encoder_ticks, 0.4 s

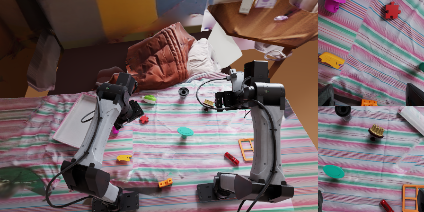R joints -12 76 99 -85 -7 -10, 270 -262 319, 48 3 -88, 1 -100 -2, 98. L joints -20 91 97 -87 1 -44, 280 127 236, 14 -6 -99, 41 -90 11, 74. Camera -95 31 943, 52 -4 -85, -11 -99 -2
1915,2914,3169,1082,1967,1932,98,1823,3083,3148,1058,2058,1542,74

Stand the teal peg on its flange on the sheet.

1915,2914,3169,1082,1967,1932,98,1756,3171,3189,1080,2139,1316,73
